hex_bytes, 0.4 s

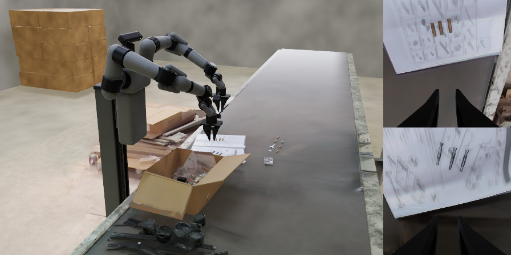R 105 723 1820, 5 100 6, 94 -3 -35, 22. L 168 663 2119, 0 100 0, -95 0 32, 18. Camera 839, 0 34 94, 100 0 0

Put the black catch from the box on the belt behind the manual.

5658646B77BE799594A50800800800800800800C90
